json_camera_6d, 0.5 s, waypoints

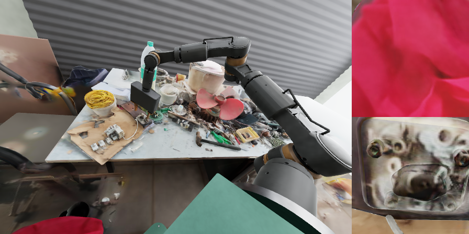R -180 -23 637, -31 67 67, 83 53 -14, 72. L -696 610 404, -55 27 79, 71 -35 61, 72. Base. Head -42 45. Camera 511, 21 -75 -63
{"right": {"position": [-0.180, -0.023, 0.637], "rotation": [0.455, -0.515, 0.727, 0.833, 0.535, -0.143], "gripper": 0.072}, "left": {"position": [-0.696, 0.610, 0.404], "rotation": [-0.444, -0.896, 0.004, 0.711, -0.349, 0.610], "gripper": 0.072}, "base": [0.000, 0.000, 0.000], "head": [-0.740, 0.780]}

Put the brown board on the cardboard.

{"right": {"position": [-0.183, -0.009, 0.652], "rotation": [0.470, -0.473, 0.745, 0.809, 0.568, -0.150], "gripper": 0.072}, "left": {"position": [-0.696, 0.610, 0.405], "rotation": [-0.443, -0.896, 0.004, 0.711, -0.349, 0.610], "gripper": 0.072}, "base": [0.000, 0.000, 0.000], "head": [-0.735, 0.777]}
